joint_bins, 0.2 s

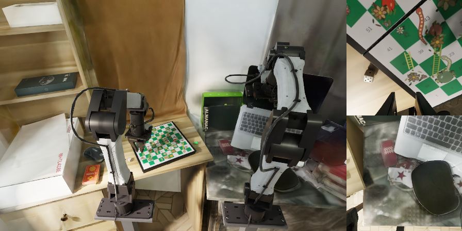R joints -12 77 97 -84 -5 -10, 272 -274 298, 44 0 -90, -1 -100 0, 98. L joints -4 92 62 -66 -2 7, 246 219 69, -10 4 -99, -18 -98 -2, 20. Camera -407 3 714, 82 7 -57, 7 -100 -3

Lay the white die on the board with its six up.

128 128 128 128 128 128 255 135 110 111 143 133 141 114
